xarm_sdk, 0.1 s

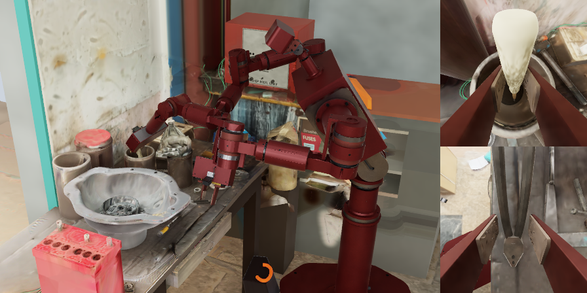R 408 147 50, 20 42 -89, 90 -43 0, 34. L 677 -24 163, 46 -49 -74, -62 -77 13, 21. Camera 295 1782 1090, 4 -89 -45, -100 -4 0
right.set_servo_cartesian([408.2, 147.0, 49.7, 179.9, -27.5, 64.7])
right.set_gripper_position(389)
left.set_servo_cartesian([676.9, -23.5, 162.8, 170.3, -41.0, -32.3])
left.set_gripper_position(238)

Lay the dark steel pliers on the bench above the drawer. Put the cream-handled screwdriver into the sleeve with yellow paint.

right.set_servo_cartesian([409.1, 149.7, 43.4, 180.1, -27.5, 64.3])
right.set_gripper_position(0)
left.set_gripper_position(0)
